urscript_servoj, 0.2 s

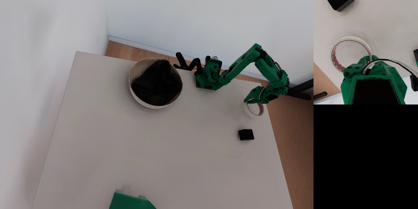R joints -63 -3 20 73 2, 85 168 53, 0 0 -100, -46 -89 0, 6. Camera 354 -361 549, -37 22 -90, -3 97 25
servoj([-1.1038, -0.0592, 0.3536, 1.2706, 0.0361])
rq_move(243)

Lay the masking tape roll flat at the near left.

servoj([-1.1593, -0.0717, 0.4342, 1.2011, 0.0325])
rq_move(255)
